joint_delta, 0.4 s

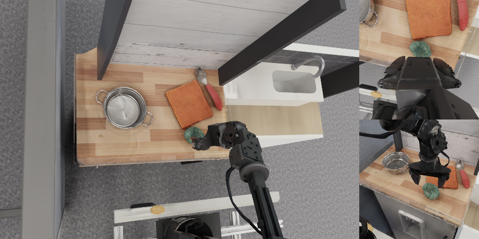R joints -16 -11 46 8 48 -36, 224 -49 83, 16 6 -99, 24 -97 -2, 51. Camera 146 251 716, 18 -34 -92, -5 -94 34

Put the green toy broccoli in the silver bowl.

R506501499497490505500
